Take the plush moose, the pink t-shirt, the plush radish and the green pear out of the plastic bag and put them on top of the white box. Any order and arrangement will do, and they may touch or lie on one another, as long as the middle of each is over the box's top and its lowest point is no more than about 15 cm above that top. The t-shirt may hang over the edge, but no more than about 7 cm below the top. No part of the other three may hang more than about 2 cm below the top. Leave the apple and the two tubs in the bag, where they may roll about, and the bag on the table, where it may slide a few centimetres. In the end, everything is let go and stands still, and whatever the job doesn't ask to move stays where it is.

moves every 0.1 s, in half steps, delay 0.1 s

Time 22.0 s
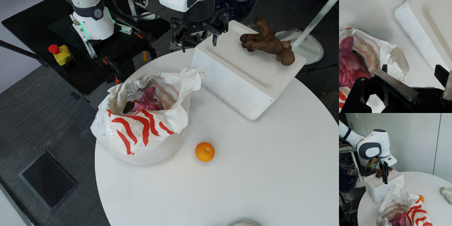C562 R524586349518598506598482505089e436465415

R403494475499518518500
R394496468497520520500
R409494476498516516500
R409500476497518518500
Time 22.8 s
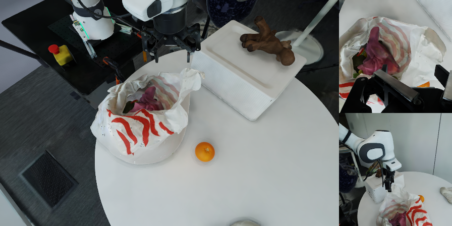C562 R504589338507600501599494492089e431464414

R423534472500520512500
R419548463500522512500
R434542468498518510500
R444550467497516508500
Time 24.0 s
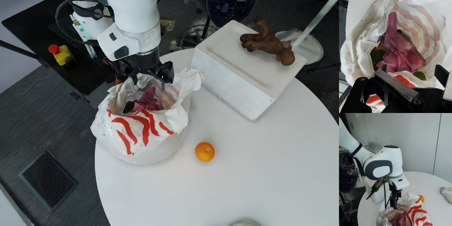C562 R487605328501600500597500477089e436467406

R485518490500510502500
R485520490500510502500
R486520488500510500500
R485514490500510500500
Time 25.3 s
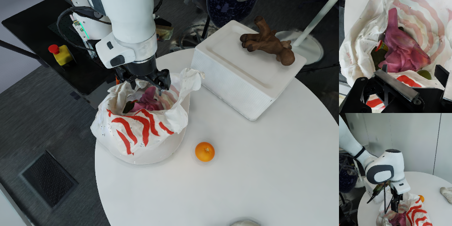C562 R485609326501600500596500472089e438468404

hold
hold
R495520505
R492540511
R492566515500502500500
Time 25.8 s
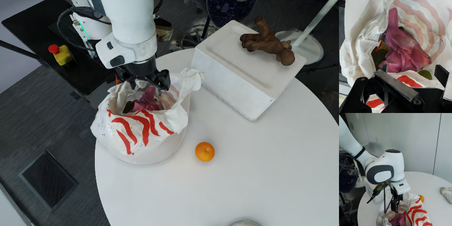C562 R484609326500600500596500471089e439468403

R491584521
R493584521
R497578520
R502568516
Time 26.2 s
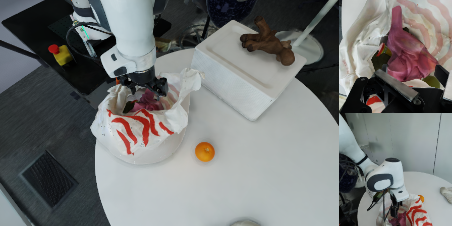C562 R482620327498600500596501470089e443471399

R502560512
R502542510
R503536509
R503532507
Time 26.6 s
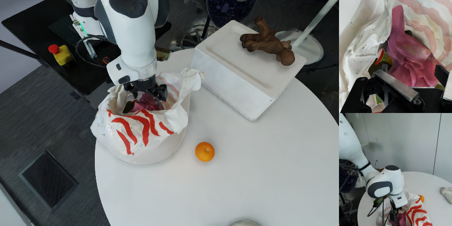C562 R482629329498600500595502469089e448475394

R503530505
R504524503
R504522503
R504520501
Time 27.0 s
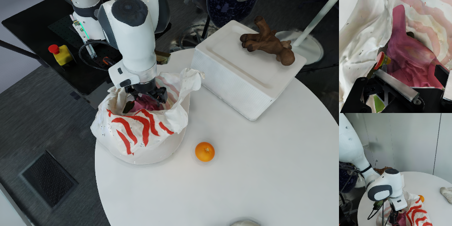C562 R482633329498600500595502469089e450477392

R506520501
R506520501
R506522501
R506516501
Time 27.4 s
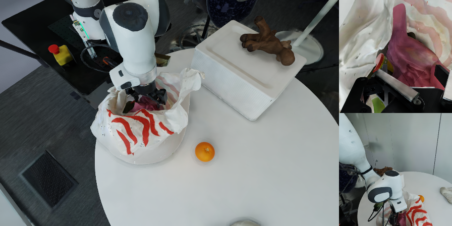C562 R482636329498600500595501469089e451479390

R504510501501496496460
R504506501501496496460
R504502501501496496460
R497506508502496498460
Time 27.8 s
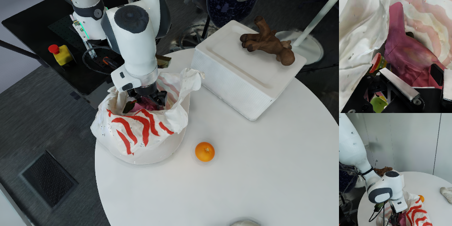C562 R483636328499600498595500469073e451480389

R496514514504496499460
R494516515504496501460
R494516515504496501460
R496516516504496501460
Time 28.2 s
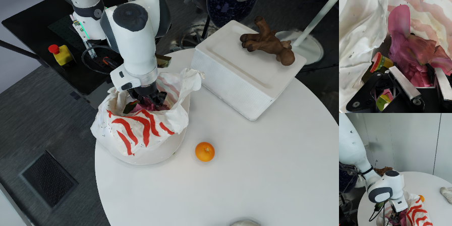C562 R483635328500600498595499468053e451479390

R496516516504496501460
R496516516504496501460
R496516514
R496514514
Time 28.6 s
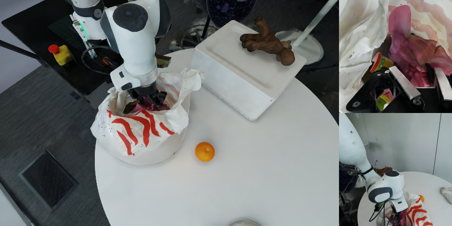C562 R483636328500600498595499469053e451479390

R496514514
R496514514
R496514514
R496514514
R496514514
R496514514
R496514514
R496514514
R496514514
R496514514
R496514514
R496514514
R496514514
R496514514
R496514514
R494496513
R494478515
R494456515
R494434515
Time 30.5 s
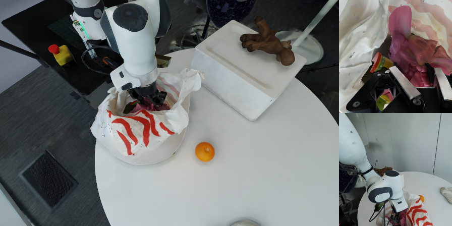C562 R483635328500600498595500469053e451479390

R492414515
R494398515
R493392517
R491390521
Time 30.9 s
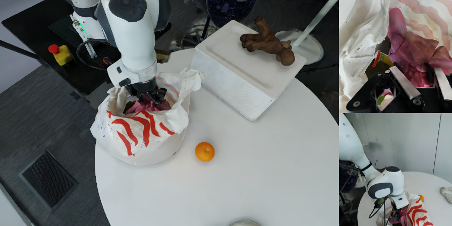C562 R483630327500600499595500470052e448476393

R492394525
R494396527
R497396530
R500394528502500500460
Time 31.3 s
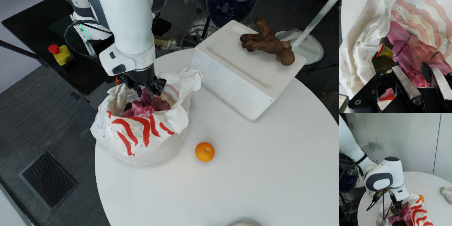C562 R483616327500600499596500471043e441470401

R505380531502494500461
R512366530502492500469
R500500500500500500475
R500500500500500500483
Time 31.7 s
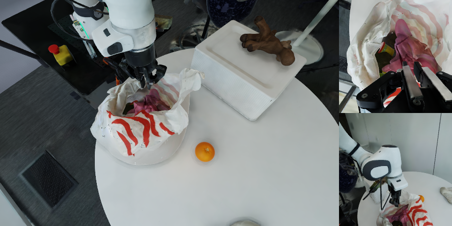C562 R484602328500600499596499473013e434466408

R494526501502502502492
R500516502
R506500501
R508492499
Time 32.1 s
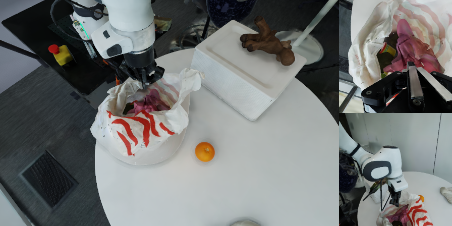C562 R483605328499600500596501473000e435466407

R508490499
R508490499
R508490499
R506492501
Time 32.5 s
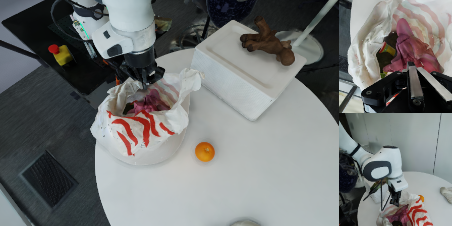C562 R483604328499600500596501473000e435466407

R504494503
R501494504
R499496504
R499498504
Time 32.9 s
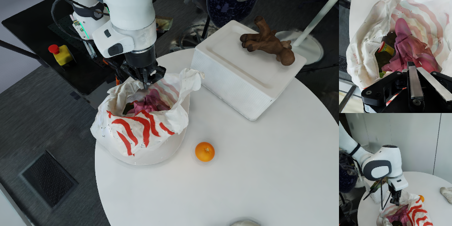C562 R484604328500600499596500473000e435466407

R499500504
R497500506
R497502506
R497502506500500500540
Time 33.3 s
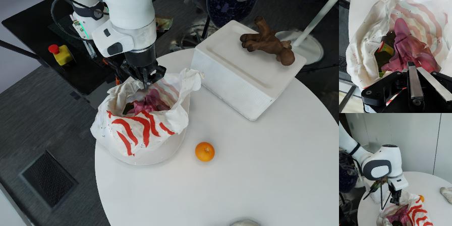C562 R484603328500600499596500473000e435466408

R497502506500500500540
R499500504500500500540
R500500502500500500540
R500498500500500500540
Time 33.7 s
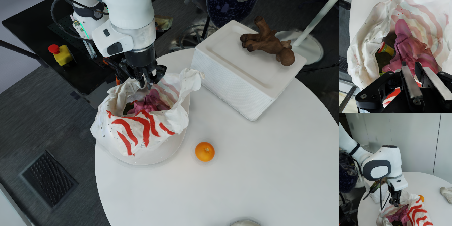C562 R484604328500600499596500473026e434466408

R500500500500500500540
R500500500500500500540
R500500500500500500540
R500500500500500500531
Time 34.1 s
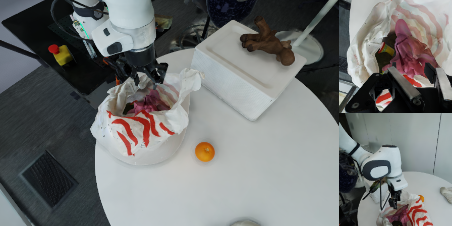C562 R484603328500600499596500473062e434466408

R500500500500500500522
R500500500500500500513
hold
hold
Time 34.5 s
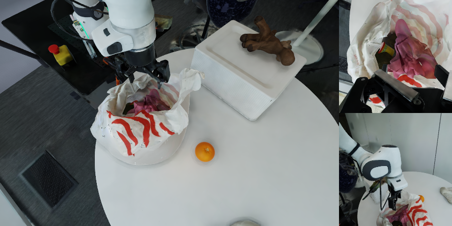C562 R484603328500600499596500473088e434466408

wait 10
R514500498
R525500496
R533500495
R533500493
R532502489
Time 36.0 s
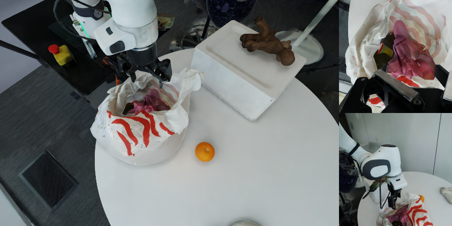C562 R486603329500600499596499473088e434466408

R528504486
R528506486
R528508486
R530510486
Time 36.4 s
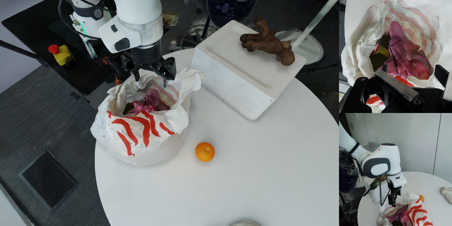C562 R489602329501600498596498473088e435466408

R526512486
R522512487
R516512488
R512510490
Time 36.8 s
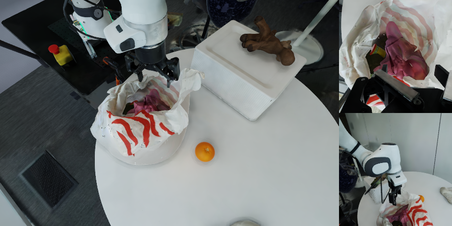C562 R491602328501600498596498473088e436466408

R510510489
R509510491
R507508493
R505508495
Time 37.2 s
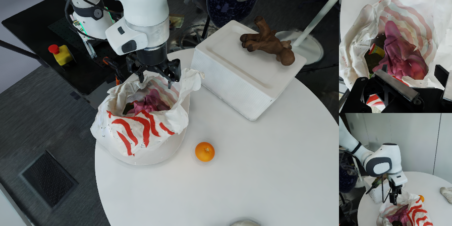C562 R492603328501600498596499473088e437467407

R502504498
hold
hold
R498496502
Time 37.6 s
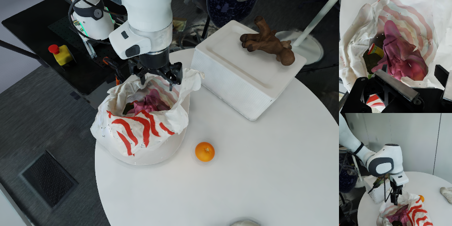C562 R493604327500600499596500473088e439468405

R498496502
R498496502
R498496502
R498496502
R498496502
R498496502
R495512509499488504500
R491530517501476508500
R486548526502460512500
R481566530501450518500
R478578527501446520500
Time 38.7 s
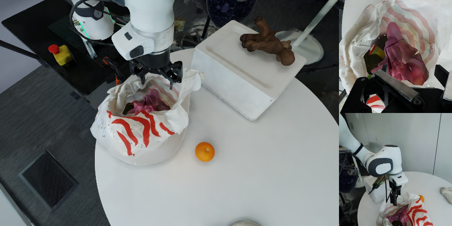C562 R492606330497600500598503481088e440468405

R478582523499444520500
R484582514498454514500
R487578506497464508500
R490576500497476504500
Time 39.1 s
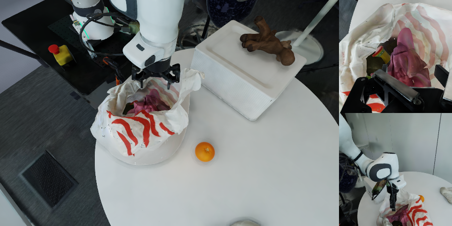C562 R490616334487599501599513502088e445471402

R488572496496482501500
R491572495496486499500
R491570493496488499500
R493554493496488499500
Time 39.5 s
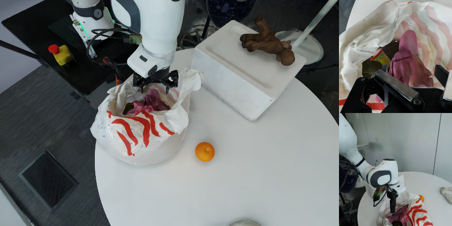C562 R488624335486599501599514507088e449473399

R493550491496490497500
R494546489496490497500
R494544489496490497500
R494538489496490497500
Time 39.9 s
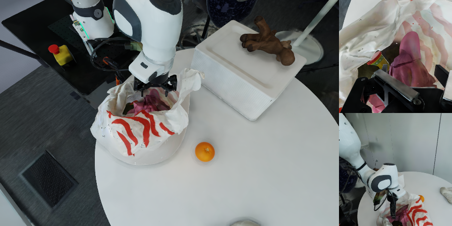C562 R487630335485599500599515507088e452476396

R494536489496490497500
R494534487496490497500
R494534487498490498500
R494534487498492498500
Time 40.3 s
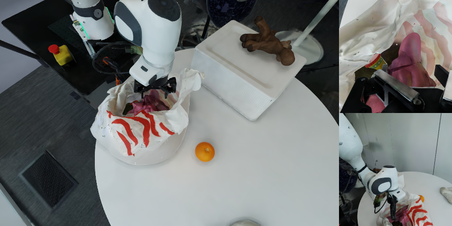C562 R487634336485599500599515508088e454478395

R496534487496492497500
R498528486497492495500
R500524486497492495500
R500520486499492496500
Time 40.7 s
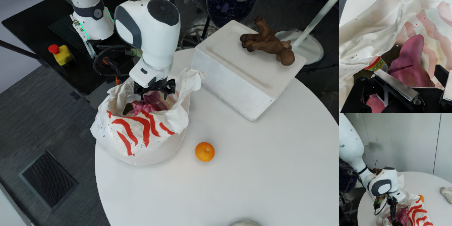C562 R486636336485599500598515508088e455479393

R500518486499492496500
R502516486499492496500
R502516488499492496500
R502514490498494498500
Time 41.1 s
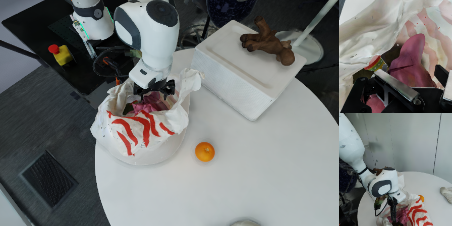C562 R486637335485599500599515509088e455480393

R501512492
R503506496
hold
hold
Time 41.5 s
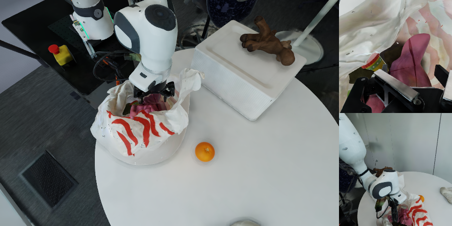C562 R486639334486599499598514511088e456481391

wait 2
R498496502
R498496502
R498496502
R498496502
R498496502
R498496502
R498496502500500500460
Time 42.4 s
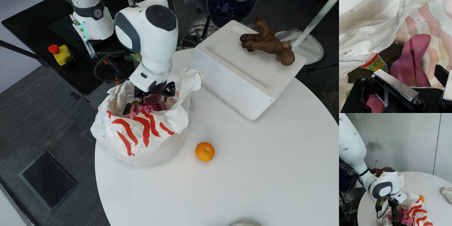C562 R486639334486599499598514511088e456481391

R498496502500500500460
R498496502500500500460
R498498502500500500460
R498498502500500500460
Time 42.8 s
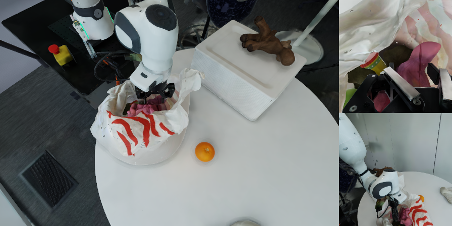C562 R487639334487599498598514512062e456481391

R495500503500500500460
R495502505500500500460
R493504505500500502461
R495504505500500502461
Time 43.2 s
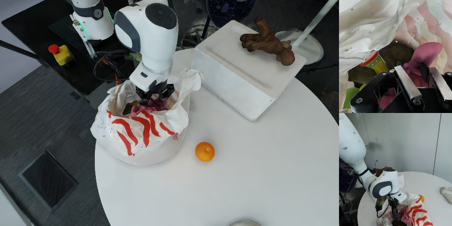C562 R487638333487599498598513512039e456481392

R495504505500500500461
R497504504
R497502504
hold
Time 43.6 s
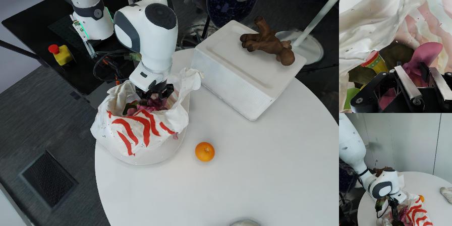C562 R486638334486599498598514512039e456481392

hold
hold
hold
hold
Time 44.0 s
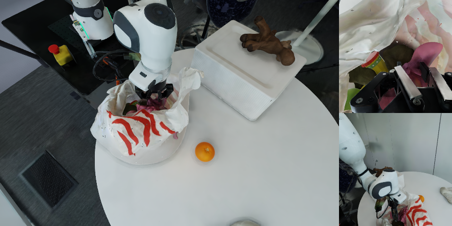C562 R486638334487599498598513512039e456481392

hold
hold
hold
hold
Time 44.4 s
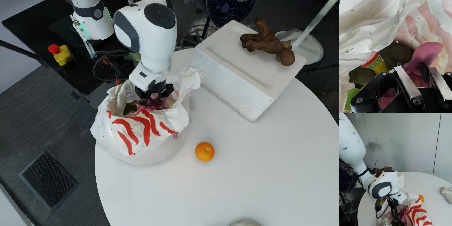C562 R486638334487599498598513512039e456481392

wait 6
R500484500
R500466502
R500444502
R500424502
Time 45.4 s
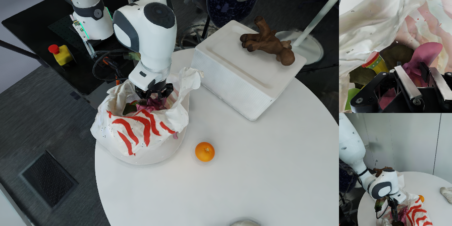C562 R486638334487599498598513512039e455480392

R500410500
R498400500
R498398502
R496400501
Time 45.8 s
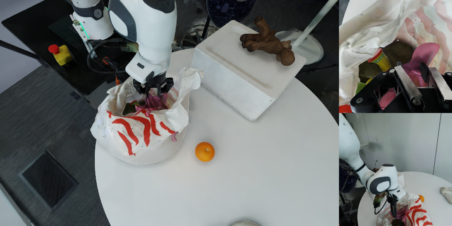C562 R486629334488599498599513511039e450475397

R497402504
R498402502
R504396503
R510388503500496500490
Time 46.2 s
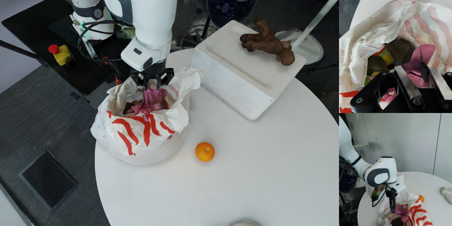C562 R486617335488599498599512511039e444470403

R517376505500494498490
R525366506501494496490
R532360505503492494490
R536358503503490494490
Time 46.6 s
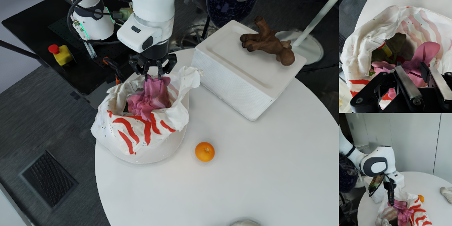C562 R489603336489599498599511512039e436466410

R534376503503490494490
R532396505503492494490
R524430504505492497490
R516454500505494497490
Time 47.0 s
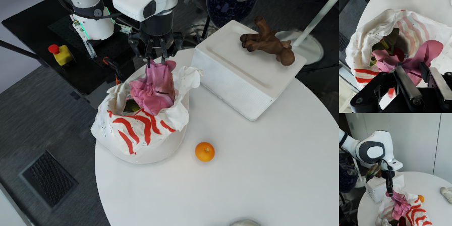C562 R493588337492600498599508513039e429463416

R510472498504494499490
R509478495504494499490
R509478495504494501490
R509478495504494501490
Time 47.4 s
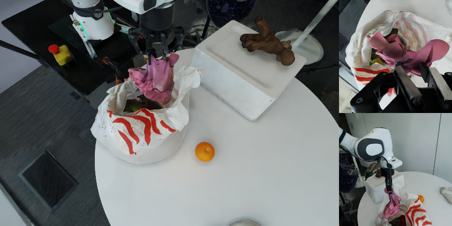C562 R493586338493600498599507514039e428463417

R509480493
R509484493
R505492497
hold
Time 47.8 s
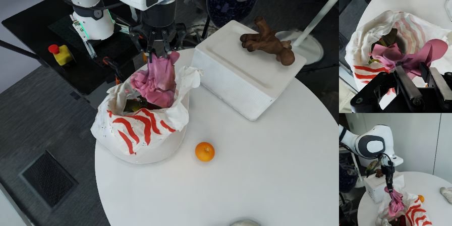C562 R494584337493600499598507516039e428463417

hold
R498504500
R498504500
R498504500
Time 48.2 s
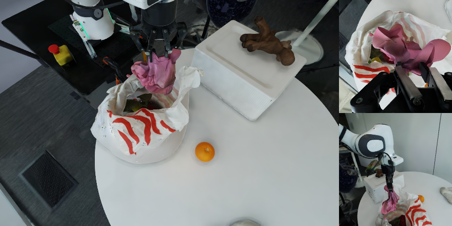C562 R494583337493600500598507517039e428463417

R498504500
R498504498
hold
hold
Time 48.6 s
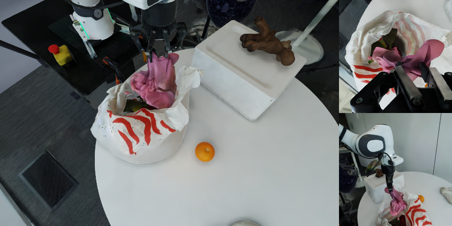C562 R494583337493600500598507517039e428463417

hold
hold
hold
hold
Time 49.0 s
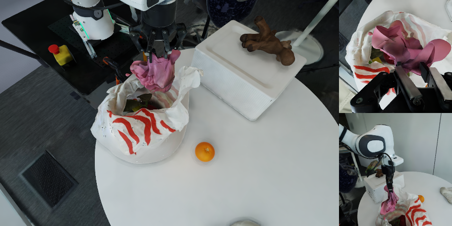C562 R494584337492600500598508517039e428463417

hold
hold
hold
hold
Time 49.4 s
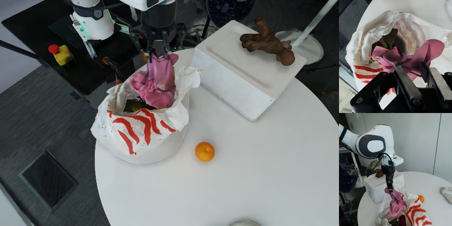C562 R494584337492600500598508517039e428463417

hold
hold
hold
hold
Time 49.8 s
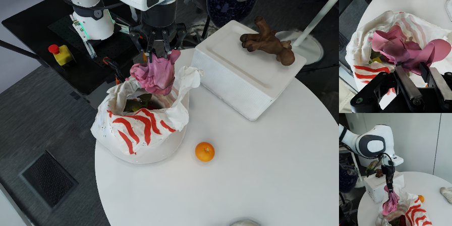C562 R494584337492600500598508517039e428463417

hold
hold
hold
hold
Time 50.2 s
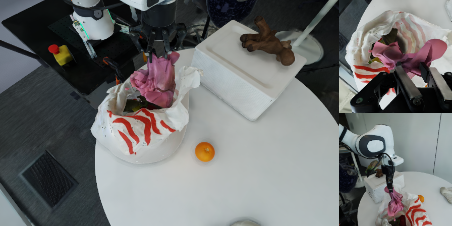C562 R494584337492600500598507517039e428463417

hold
hold
hold
hold
